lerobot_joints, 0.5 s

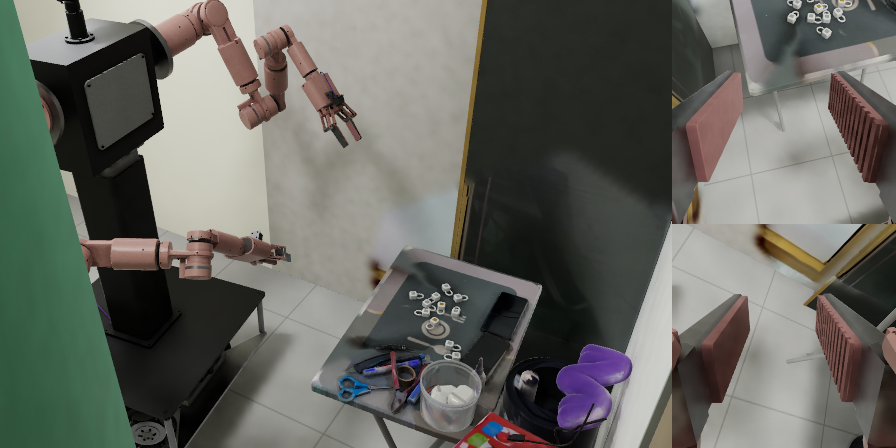R joints -66 94 79 -66 52 59 -97, 483 28 86, 19 73 -65, 90 13 41, 35. L joints -116 -91 108 -135 -3 113 -19, 566 311 317, 66 -23 -71, -33 -94 0, 45. Torso joints 21. Base. Camera 1137 -1165 1124, -32 76 -57, 92 38 0
{"right_j1.pos": -65.9, "right_j2.pos": 94.2, "right_j3.pos": 78.8, "right_j4.pos": -66.2, "right_j5.pos": 52.2, "right_j6.pos": 58.6, "right_j7.pos": -96.5, "right_grip.pos": 43, "left_j1.pos": -116.4, "left_j2.pos": -91.0, "left_j3.pos": 107.9, "left_j4.pos": -135.4, "left_j5.pos": -2.8, "left_j6.pos": 112.9, "left_j7.pos": -19.5, "left_grip.pos": 56, "t1.pos": 20.6, "forward.pos": 0.0, "left.pos": 0.0, "turn_left.pos": 0.0}

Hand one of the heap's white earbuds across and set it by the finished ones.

{"right_j1.pos": -65.9, "right_j2.pos": 94.2, "right_j3.pos": 78.8, "right_j4.pos": -66.2, "right_j5.pos": 52.2, "right_j6.pos": 58.6, "right_j7.pos": -96.5, "right_grip.pos": 44, "left_j1.pos": -116.4, "left_j2.pos": -91.0, "left_j3.pos": 107.9, "left_j4.pos": -135.4, "left_j5.pos": -2.8, "left_j6.pos": 112.9, "left_j7.pos": -19.5, "left_grip.pos": 56, "t1.pos": 20.6, "forward.pos": 24.2, "left.pos": -0.1, "turn_left.pos": 0.0}
